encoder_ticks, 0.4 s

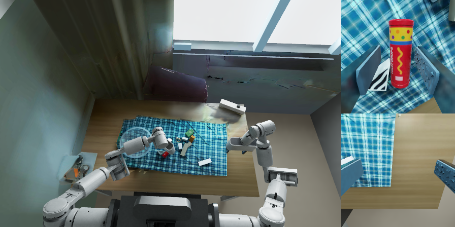R joints -49 57 78 -101 46 132 22, 406 -419 134, 0 -1 -100, -1 -100 1, 94. L joints -134 -112 156 -58 -37 87 -28, 430 9 35, -2 -16 -99, -63 -76 14, 42. Camera 22 -21 1288, 49 1 -87, 4 -100 1
1490,2699,2937,895,2570,3552,2297,94,518,777,3827,1383,1625,3041,1729,42

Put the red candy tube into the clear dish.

1490,2699,2937,895,2570,3552,2297,94,545,755,3793,1416,1671,3032,1761,33
